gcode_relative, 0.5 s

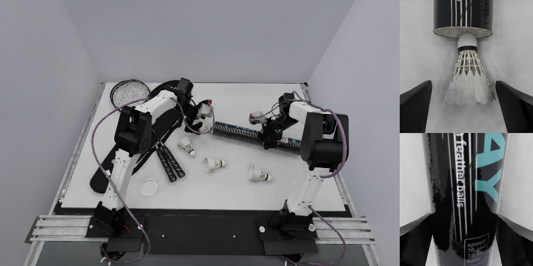R 367 -295 29, 11 43 -90, 97 -24 1, 68. L 449 1 42, -7 -71 -70, -96 23 -14, 83. Camera -163 -7 854, 57 1 -82, 1 -100 -1

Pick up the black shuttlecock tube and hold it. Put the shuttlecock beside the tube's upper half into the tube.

T1 G91 G1 X-0.1 Y-0.4 Z-0.6 A0.0 B0.0 C0.0 S39.9
T2 G91 G1 X-4.5 Y1.2 Z-2.2 A-0.2 B0.1 C0.5 S73.4
